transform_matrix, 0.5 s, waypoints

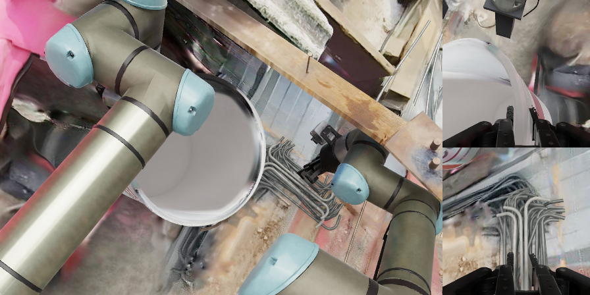R 654 8 48, -16 36 -92, 96 -15 -23, 21. L 434 326 391, -30 4 -95, -23 97 11, 21. Camera 189 -23 1242, 32 19 -93, 52 -85 0
right matrix: 0.224 0.962 -0.159 0.654 0.919 -0.153 0.364 0.008 0.326 -0.228 -0.918 0.048; gripper: 0.021
left matrix: -0.926 -0.234 -0.295 0.434 -0.257 0.965 0.041 0.326 0.275 0.114 -0.955 0.391; gripper: 0.021

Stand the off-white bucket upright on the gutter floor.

right matrix: 0.223 0.962 -0.159 0.654 0.919 -0.154 0.363 0.008 0.324 -0.227 -0.918 0.048; gripper: 0.020
left matrix: -0.926 -0.235 -0.295 0.435 -0.258 0.965 0.039 0.309 0.275 0.112 -0.955 0.399; gripper: 0.000
